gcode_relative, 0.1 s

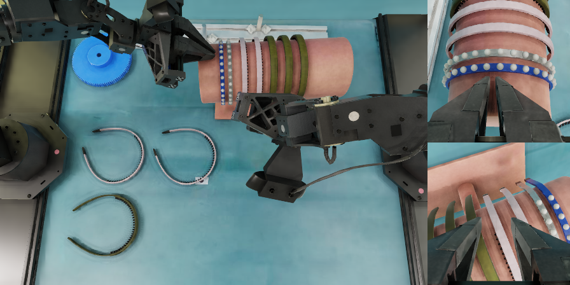R 41 -75 179, 37 23 -90, 15 94 30, 26. L 152 25 211, 5 -84 -54, -100 -6 -1, 0. Camera -149 2 690, 26 3 -96, 1 -100 -2

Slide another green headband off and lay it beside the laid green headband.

T1 G91 G1 X13.4 Y-13.1 Z11.6 A-3.2 B0.0 C2.3 S26.1
T2 G91 G1 X0.0 Y0.0 Z0.0 A-0.2 B-0.1 C-0.3 S0.0
